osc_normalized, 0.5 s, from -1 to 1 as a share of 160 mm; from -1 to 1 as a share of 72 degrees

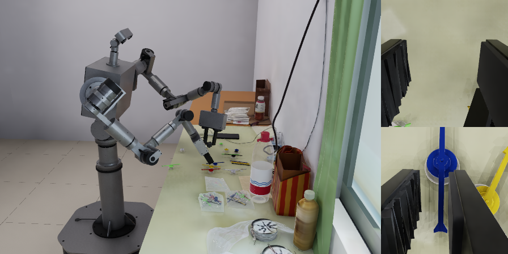R 446 -54 35, 48 14 -86, 27 -96 0, 18. L 437 66 86, -12 -23 -97, 90 -43 -1, 43. Camera 525 -1777 843, -10 93 -34, 99 10 0

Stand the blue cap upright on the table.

[0.000, -0.005, -0.031, -0.005, 0.005, 0.000, 0.99, 0.000, 0.000, 0.000, 0.000, 0.000, 0.000, -0.19]
